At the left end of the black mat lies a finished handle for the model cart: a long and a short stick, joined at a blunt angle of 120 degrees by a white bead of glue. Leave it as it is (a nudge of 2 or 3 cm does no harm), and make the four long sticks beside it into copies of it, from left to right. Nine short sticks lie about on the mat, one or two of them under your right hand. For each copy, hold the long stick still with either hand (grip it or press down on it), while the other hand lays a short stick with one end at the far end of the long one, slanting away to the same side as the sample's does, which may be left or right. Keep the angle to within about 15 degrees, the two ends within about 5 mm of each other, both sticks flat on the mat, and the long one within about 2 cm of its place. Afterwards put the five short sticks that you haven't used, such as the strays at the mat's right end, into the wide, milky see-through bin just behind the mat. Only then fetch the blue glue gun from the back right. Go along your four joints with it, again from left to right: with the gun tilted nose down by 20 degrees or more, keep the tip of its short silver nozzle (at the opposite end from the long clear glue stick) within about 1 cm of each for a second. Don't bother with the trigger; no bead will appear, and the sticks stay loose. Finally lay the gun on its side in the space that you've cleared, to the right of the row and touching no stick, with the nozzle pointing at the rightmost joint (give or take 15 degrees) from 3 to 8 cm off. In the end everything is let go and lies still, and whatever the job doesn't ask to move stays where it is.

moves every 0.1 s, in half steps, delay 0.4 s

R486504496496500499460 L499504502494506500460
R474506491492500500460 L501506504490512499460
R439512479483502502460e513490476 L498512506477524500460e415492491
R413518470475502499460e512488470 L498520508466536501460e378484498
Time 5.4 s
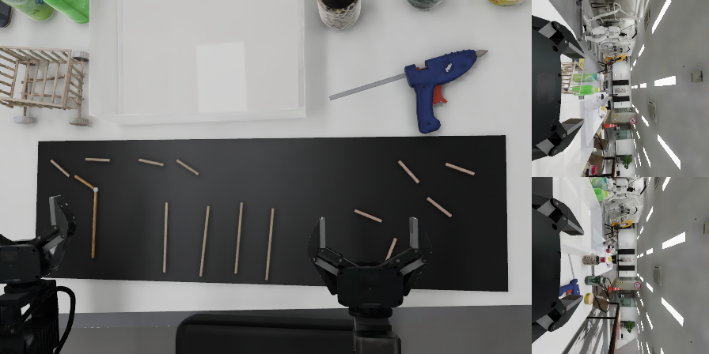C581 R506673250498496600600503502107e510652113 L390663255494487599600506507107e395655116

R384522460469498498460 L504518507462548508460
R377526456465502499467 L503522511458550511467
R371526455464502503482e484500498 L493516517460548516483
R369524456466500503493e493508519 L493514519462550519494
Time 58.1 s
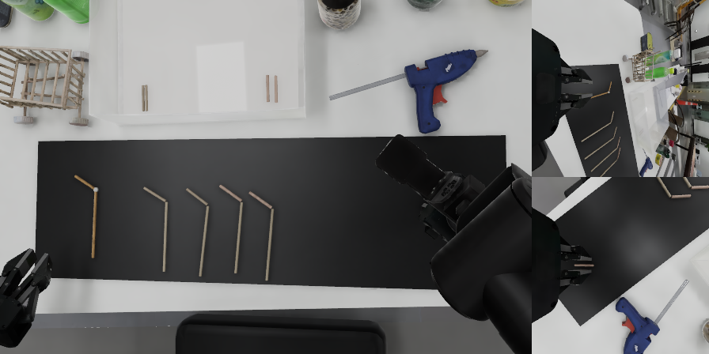C581 R532711248492599507562500579020e561609182 L383692226519567572597501474021e323600142

R498504499500500500495
R498502499500500500495
R498502499500500500495
R498500499500500500495
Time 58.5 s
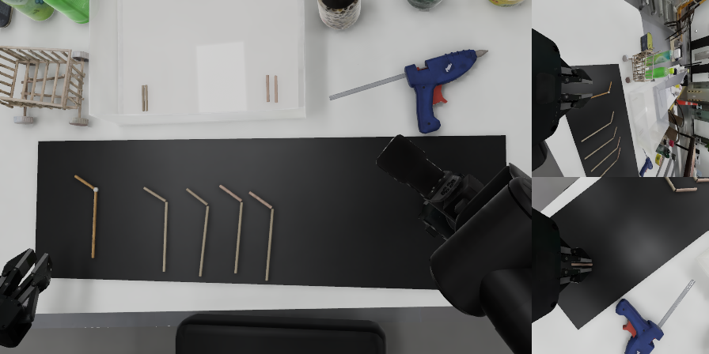C581 R532714248492599507562500578012e559610183 L383692226519567572597501474021e323600142

hold
R498486499
R498472499
R485458510503508503507
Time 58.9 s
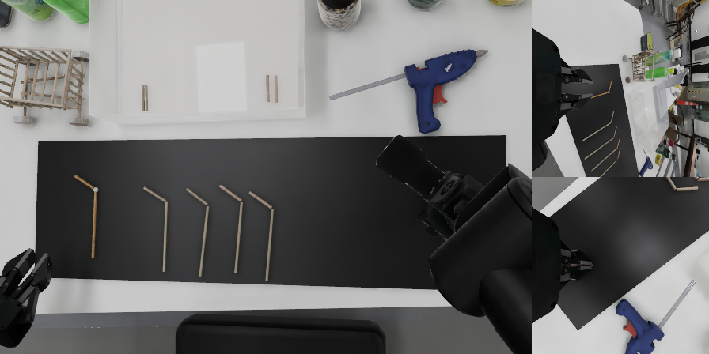C581 R533714248492599507562499578004e559610183 L383692226519567572597501474021e323600142

R471450517505516505500
R434442530510530509500
R407438539515542512500
R380438544516546517500
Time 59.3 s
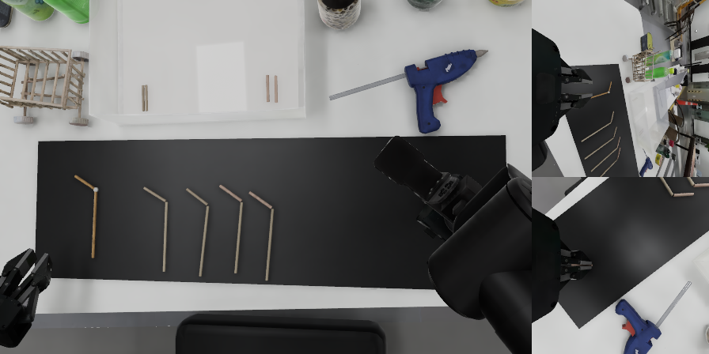C581 R531711247492599507563500578004e560610183 L383692226519567572597501474021e323600142

R378444544517548515500
R379452550517548513500
R379456556517548513500
R379464571515542512500
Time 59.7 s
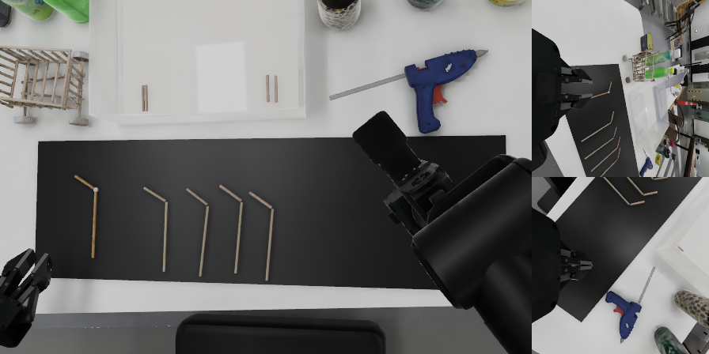C581 R517699254490598518580498560004e557613184 L383692226519567572597501474021e323600142

R385470579514534510500
R399476591511528505500
R404480600509524505500
R424496596510518503500
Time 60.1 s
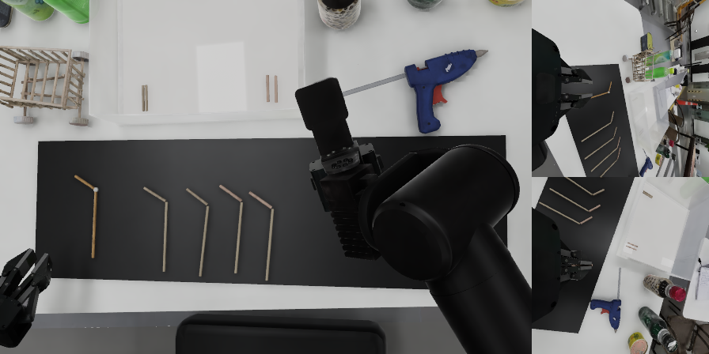C581 R495689266493594534596497528004e543624187 L383692226519567572597501474021e323600142

R434510584508514502500
R464540555502508499500
R483558533
R501574513
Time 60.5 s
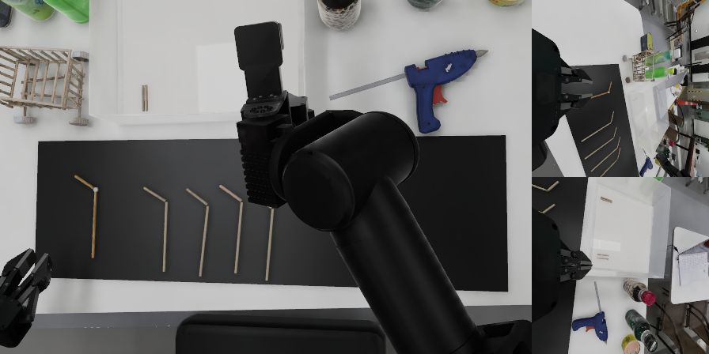C581 R475686285497590543600500508004e522624196 L383692226519567572597501474021e323600142

R501574502
R501554496
R503532497
R504512501
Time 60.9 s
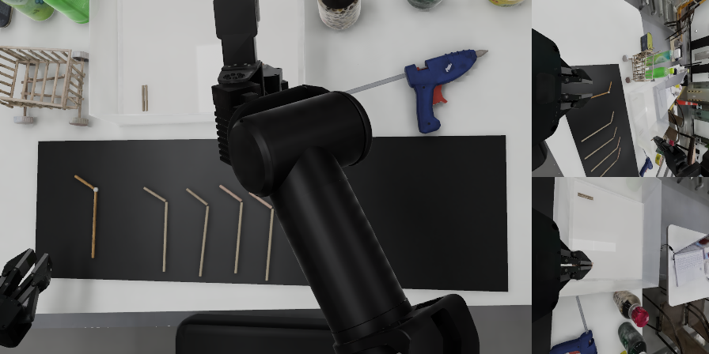C581 R469696295498589545600500503004e506617202 L383692226519567572597501474021e323600142

R507502504
R503496505
R503498505
R503498505
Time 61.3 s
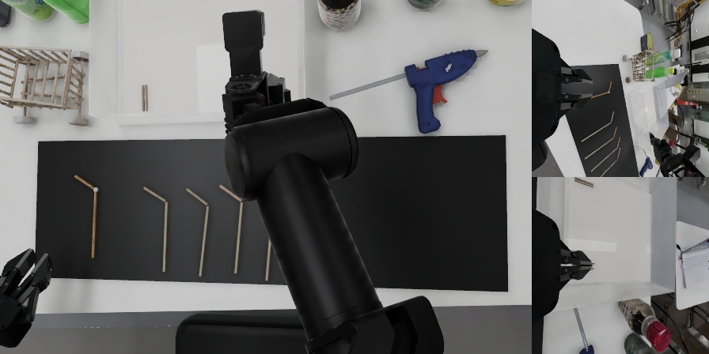C581 R468706294498589545600501503004e499616202 L383692226519567572597501474021e323600142

R503498505e505506497
Re505508497
Re505510495
Re505510495
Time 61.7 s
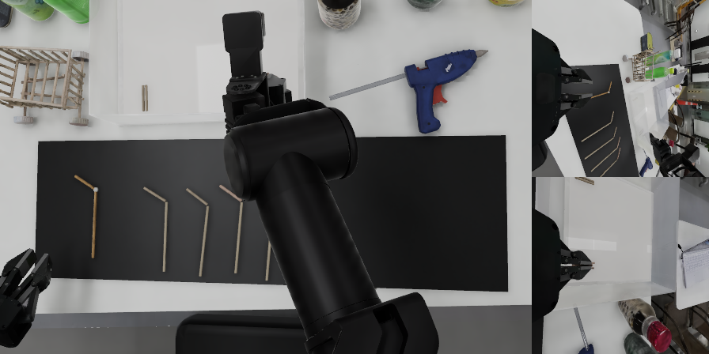C581 R469706294499589545600500503004e498615203 L383692226519567572597501474021e323600142

Re505510495
Re505510495
R500500500500500500540
R500500500500500500540
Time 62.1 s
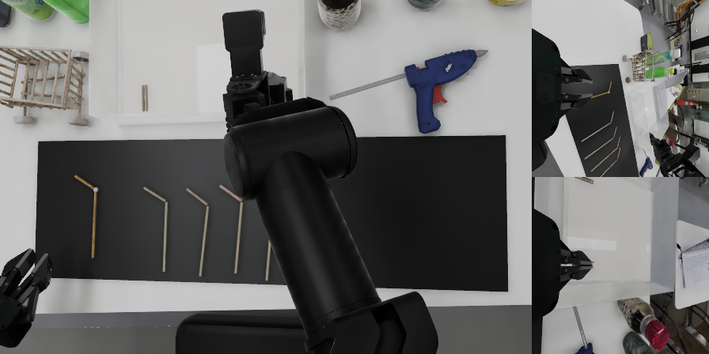C581 R469706295499589545600499503004e498615203 L383692226519567572597501474021e323600142

R499486502500500500537
R499472502500500500518
R502440494500500500508
R502418484
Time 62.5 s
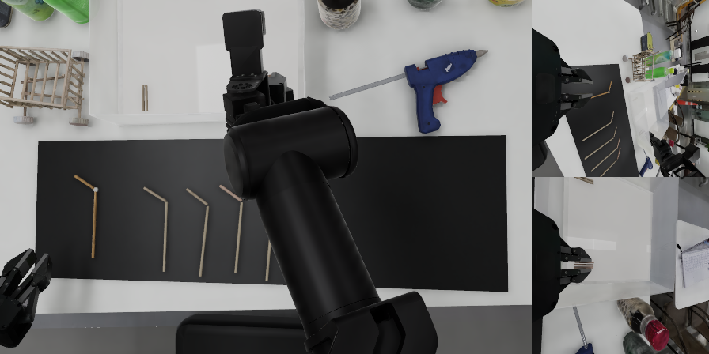C581 R469706295499589545600499503024e499615203 L383692226519567572597501474021e323600142

R513426466
R522446448
R560480431498498501500
R587502424496498501500
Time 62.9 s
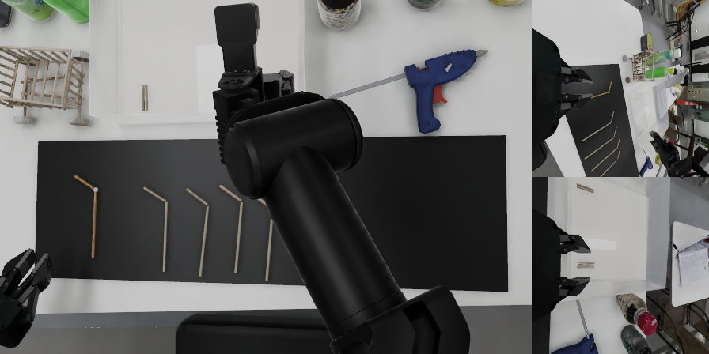C581 R468697294500589545600498503051e508616203 L383692226519567572597501474021e323600142

R621524437492498498500
R629534454490498499500
R637536475490500497500
R637536485490498497500
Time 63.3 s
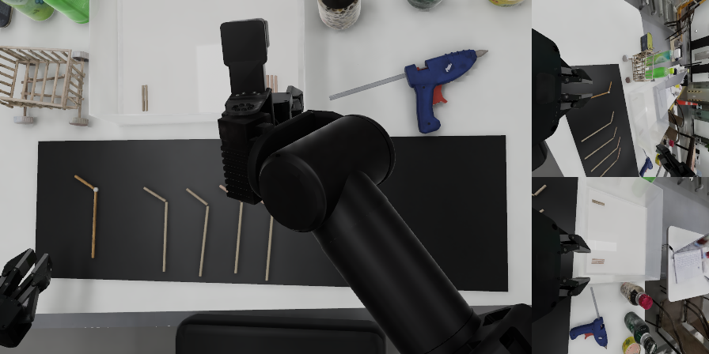C581 R475687283498589545600500504051e527620197 L383692226519567572597501474021e323600142

R635538493488498497500
R631534500490498497500
R607526504493498496500
R588522503493500496500
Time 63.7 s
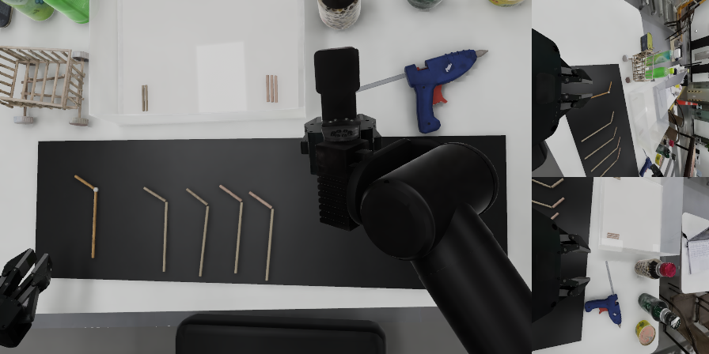C581 R497692276497592540600501506051e543620190 L383692226519567572597501474021e323600142

R555514503
R539508502
R516504500
R509502498
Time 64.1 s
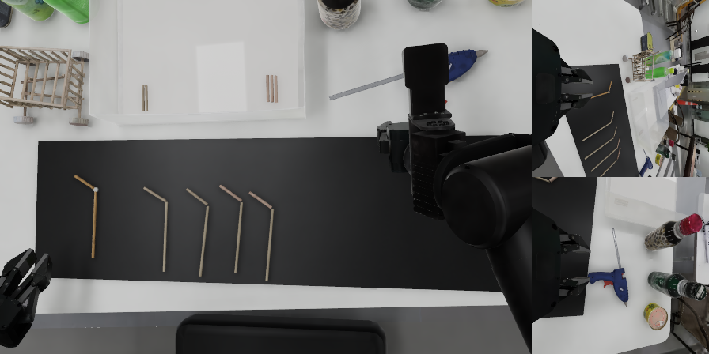C581 R523700275497595532600500508051e550615189 L383692226519567572597501474021e323600142

hold
hold
hold
hold
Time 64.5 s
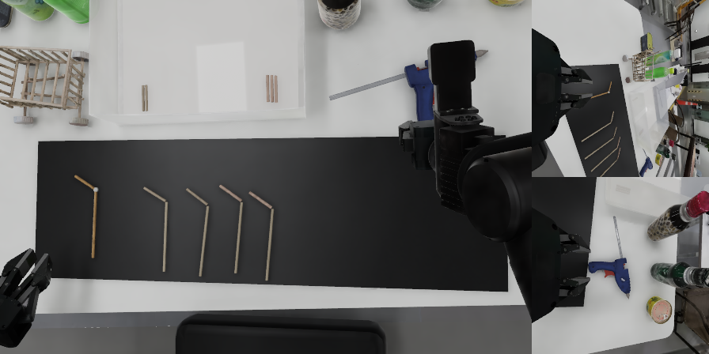C581 R529702275497595531600500508051e550614189 L383692226519567572597501474021e323600142

R501504502498498499500
R503508505
R501518513500496500500
R500528516
R500536516498496499500
R498538516
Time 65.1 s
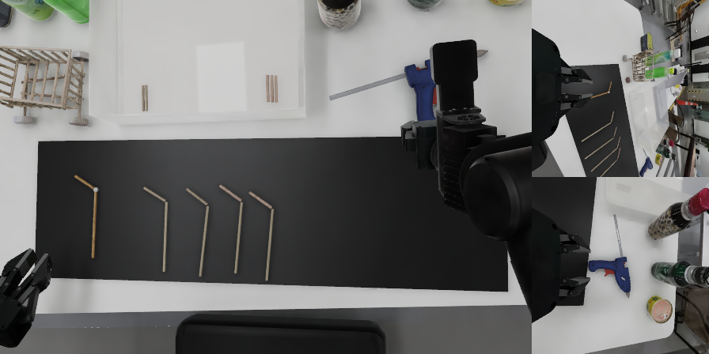C581 R530702276498595531600500509051e549614190 L383692226519567572597501474021e323600142

R496530514
R497526512
R498516508
R497510503
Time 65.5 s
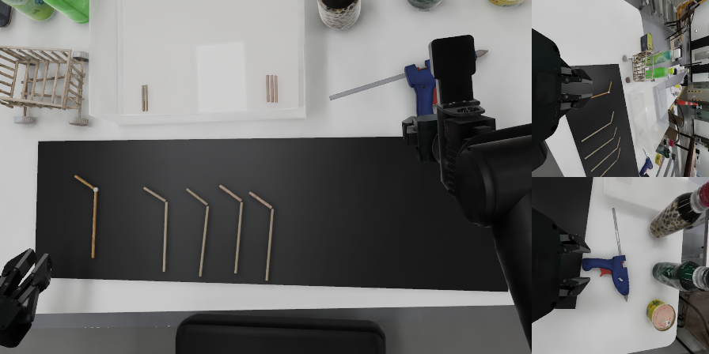C581 R530708279496595530599500511051e544614193 L383692226519567572597501474021e323600142

R497504503
hold
hold
hold
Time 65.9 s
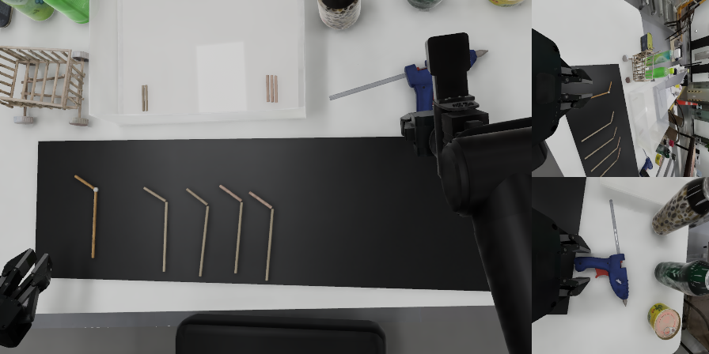C581 R530713280497595530599500512051e538615196 L383692226519567572597501474021e323600142

hold
R498500499500498500460
R500500500500498500460
R500500500500500500460
R500498500500500500468
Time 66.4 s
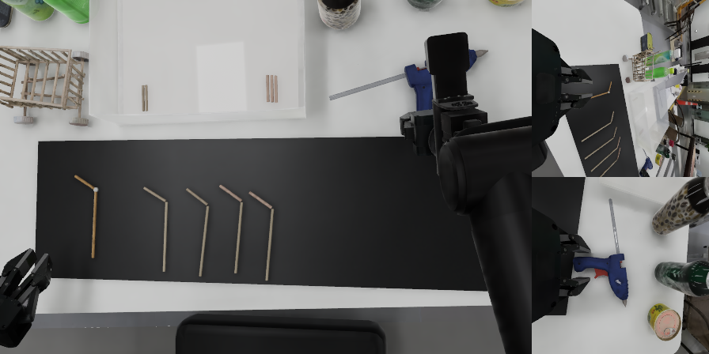C581 R530713281497595530599500512051e537615197 L383692226519567572597501474021e323600142

R500498500500500500468
R500498500502500501468
R502484499
R501472496
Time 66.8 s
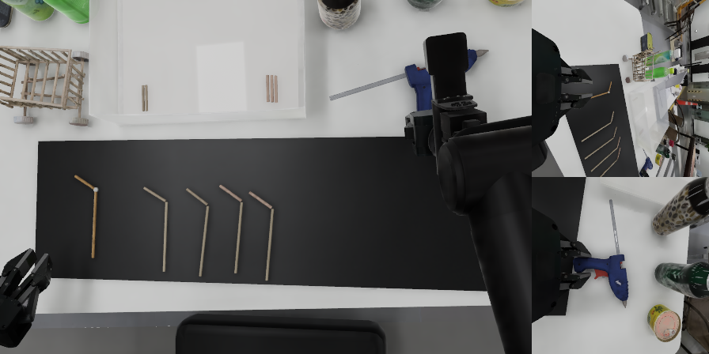C581 R530713280497595530599500512033e537615197 L383692226519567572597501474021e323600142

R503452474499490504490
R503442449498480506490
R512458418496468507490
R506480396495458511490
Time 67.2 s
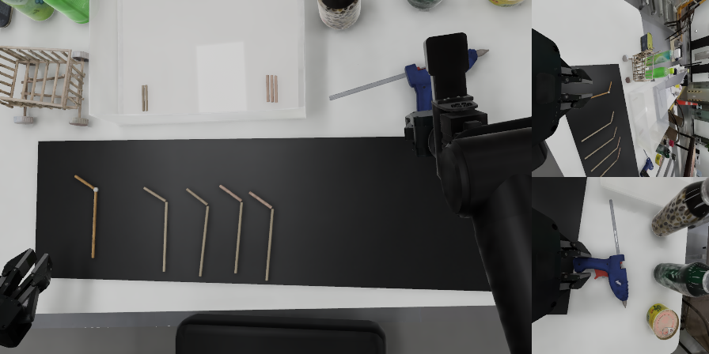C581 R530711280497595530599500512033e541615195 L383692226519567572597501474021e323600142

R476488396491448512490
R448484409488442513490
R414474435486436515490
R403470451484436512490
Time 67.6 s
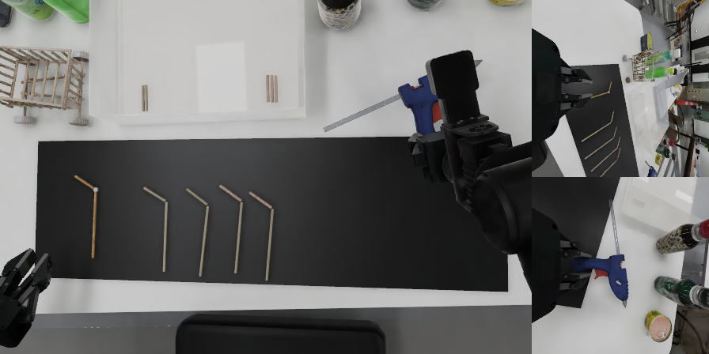C581 R529702269485595527595506530033e555610187 L383692226519567572597501474021e323600142

R384468462485436510490e461494543
R371470465485436510490e447500552
R363480463483440508490
R365486463484440506490
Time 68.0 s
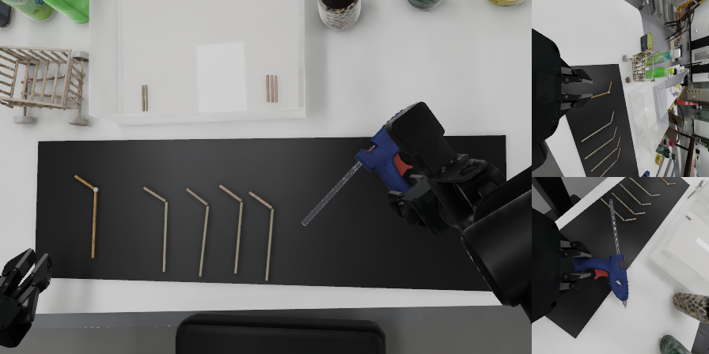C581 R517699251468594507573521565033e561606184 L383692226519567572597501474021e323600142

R365490463484444504490
R369494464485448500490
R371498465486450498490
R375502466486454498490
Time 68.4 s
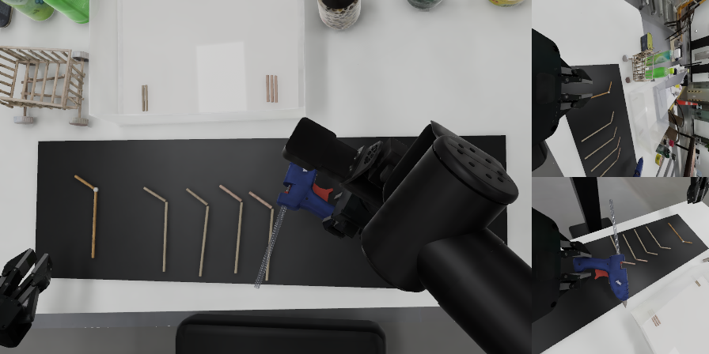C581 R496694244464592482542533585033e552605193 L383692226519567572597501474021e323600142

R396504472490464499490
R415504477492470498490
R446504483495480496490
R464502488498488499490e459516497
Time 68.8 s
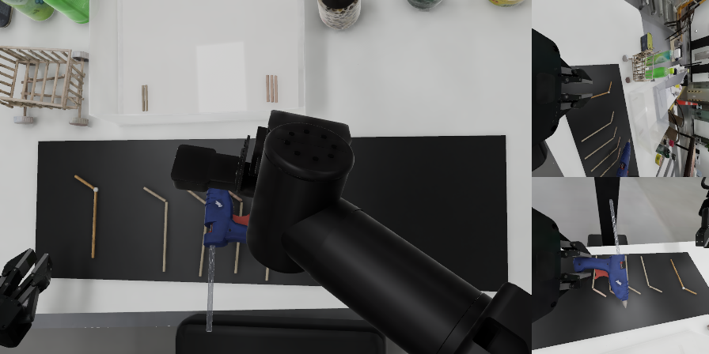C581 R466693235476587457504546589033e528605205 L383692226519567572597501474021e323600142

R486502496e486514496
R491502494
R497500497
R497500497
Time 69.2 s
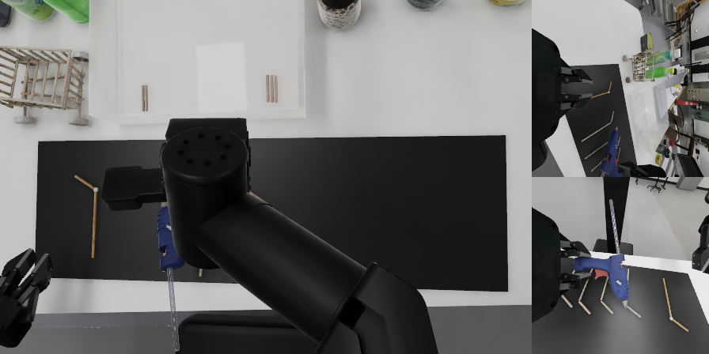C581 R452693231486585449488550586033e511606207 L383692226519567572597501474021e323600142

R497500497
R497500497
R497500497
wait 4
R500504500
R500506500
R502516501501498498490
R504522501
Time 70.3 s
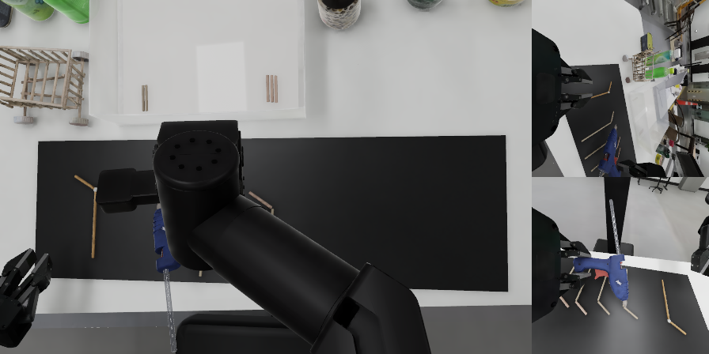C581 R450694231486584448487550585033e509608207 L383692226519567572597501474021e323600142

R502524499
R504522499
R504516499
R504510501499498498490
R501506502
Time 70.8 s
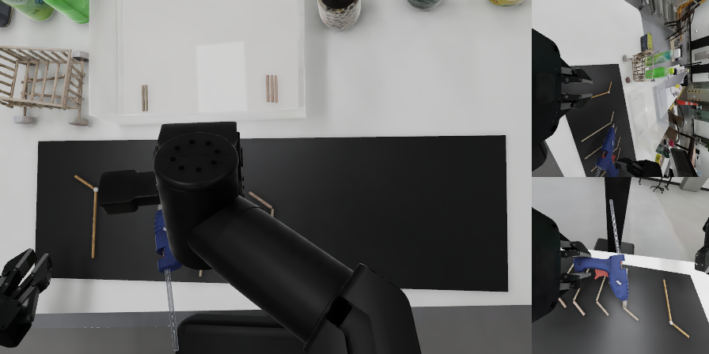C581 R450697231487584448486550585033e508609206 L383692226519567572597501474021e323600142

R502502501
R504502501e505510495
R504502501e507510496
hold
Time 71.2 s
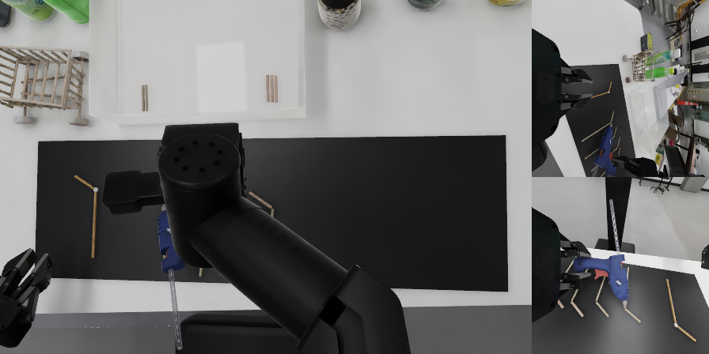C581 R450699230487584447486551585033e506611206 L383692226519567572597501474021e323600142

R504500501
R505500505
hold
hold
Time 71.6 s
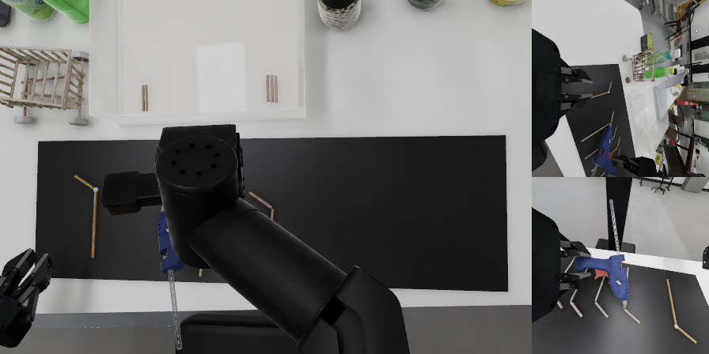C581 R450699230488584447486551585033e506612205 L383692226519567572597501474021e323600142

hold
hold
hold
hold
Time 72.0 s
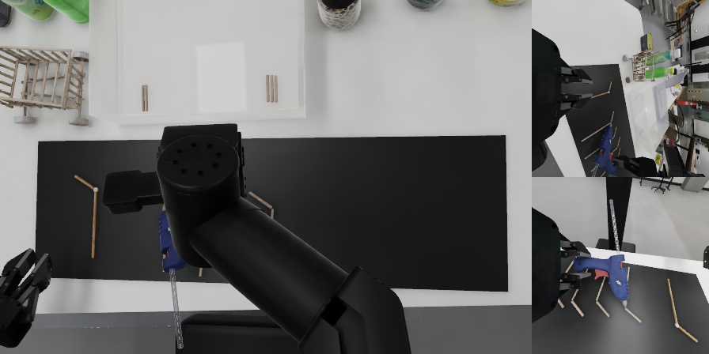C581 R451699231488584447486551585033e506612205 L383692226519567572597501474021e323600142

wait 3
R502490499
R504480499
R528472505502492501490
R551468512502486501490
R576484517502484501490
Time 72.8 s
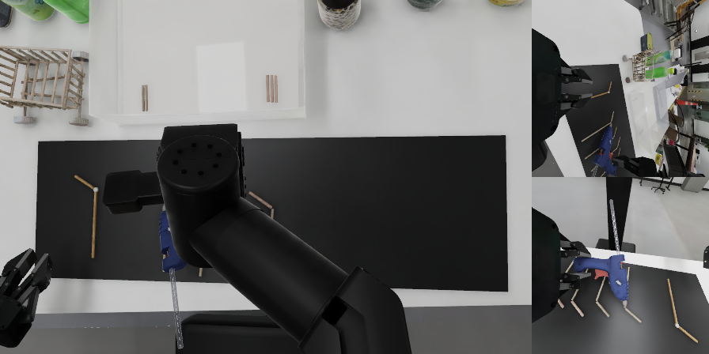C581 R451699230488584447486551585033e507612205 L383692226519567572597501474021e323600142

R584498519500480500490
R571516513501484498490
R551526510502490499490e517514492
R526524503e506518491
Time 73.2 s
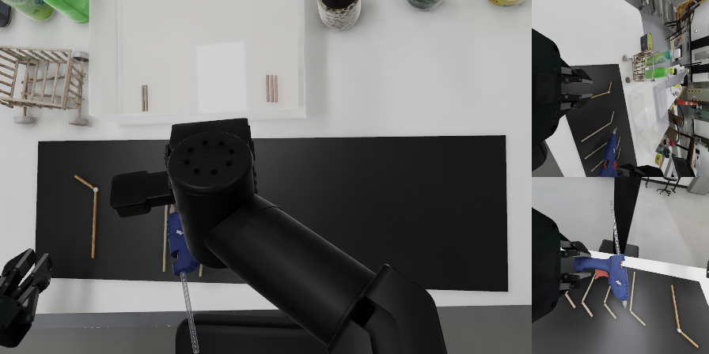C581 R458694231491584447480551584033e513609206 L383692226519567572597501474021e323600142

R511522499
R501510498
R497504497
R494500498
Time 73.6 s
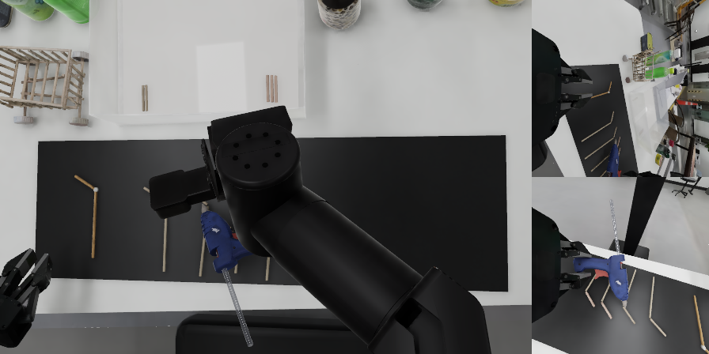C581 R471697234497585447472550582033e519609206 L383692226519567572597501474021e323600142

R496500499
R496500499
hold
hold
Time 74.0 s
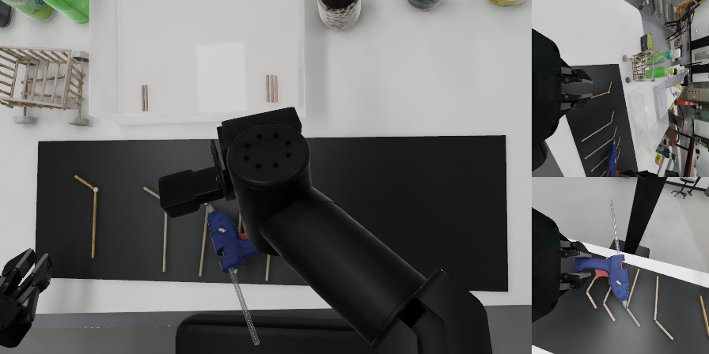C581 R472699234497585447472550582033e519610205 L383692226519567572597501474021e323600142

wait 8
R502492501
R504482501500498500490
R524472513500492500490
R540468519500488500490
R562484529500484500490
R574498533500480500490
R563516527501486498490
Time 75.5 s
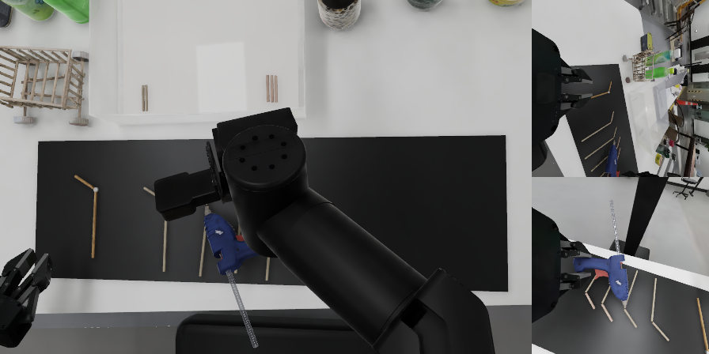C581 R471697234498585447470550581033e520609205 L383692226519567572597501474021e323600142

R545526518501492498490
R521528506
R508522500
R502510499
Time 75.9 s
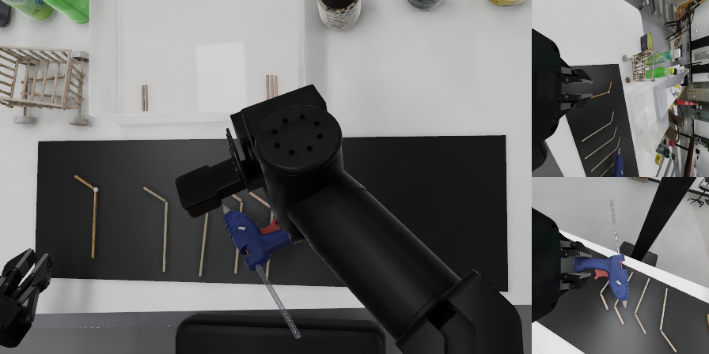C581 R482695239504585447459550576033e522607205 L383692226519567572597501474021e323600142

R504504499
R504502501e495490505
R504502501e495490505
R507498504
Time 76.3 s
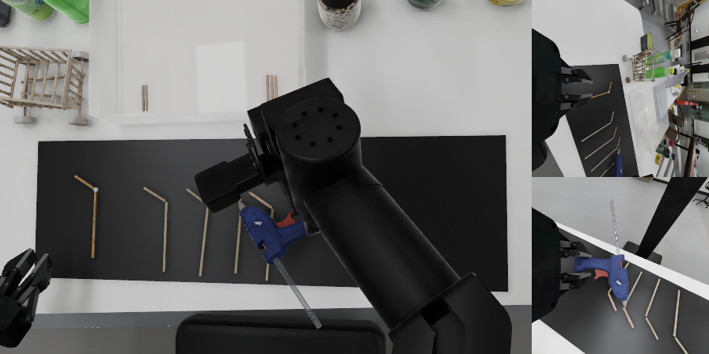C581 R486699241505585447457550575033e520610205 L383692226519567572597501474021e323600142

R503498503
hold
hold
hold
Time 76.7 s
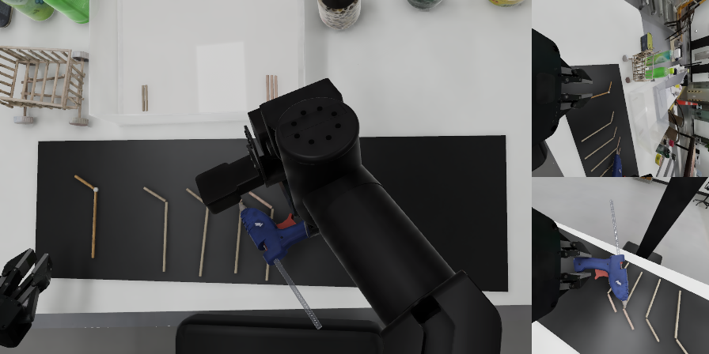C581 R486700240506585447457550575033e519609205 L383692226519567572597501474021e323600142

hold
hold
hold
hold
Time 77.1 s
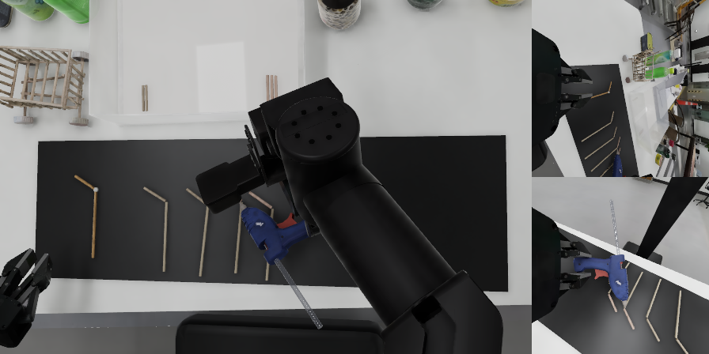C581 R486699240506584447457550575033e519609205 L383692226519567572597501474021e323600142

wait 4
R500492500
R502482501
R519474505500492500490
R535468508500488500490
R553482512501482498490
R564496515501478498490
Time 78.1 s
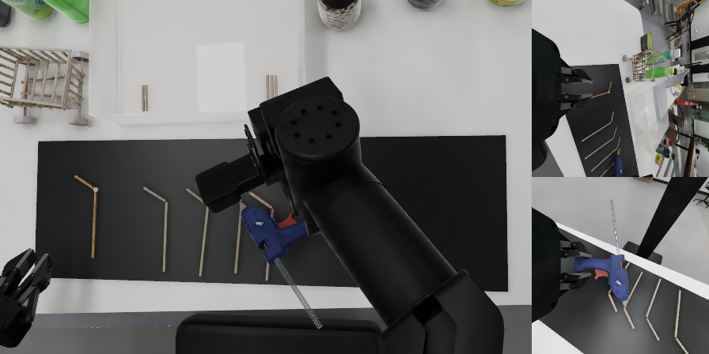C581 R486699241506585447457550575033e520608206 L383692226519567572597501474021e323600142

R553516510501484498490
R538528506501492498490
R516528500
R505522497
